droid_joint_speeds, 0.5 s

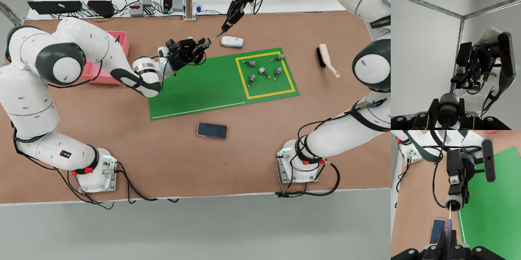R joints 18 8 8 -93 36 92 -61, 442 -126 429, -36 49 -79, 91 -1 -42, 10. L joints -25 30 -16 -125 -139 82 65, 424 -45 363, 13 -83 55, 14 56 81, 30. Camera -174 26 1018, 31 -2 -95, -4 -100 1

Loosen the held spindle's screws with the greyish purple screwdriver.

[0.02, -0.10, 0.03, -0.11, -0.07, 0.15, -0.24, 1.00, 0.04, 0.03, -0.04, 0.01, 0.01, -0.01, -0.56, 1.00]
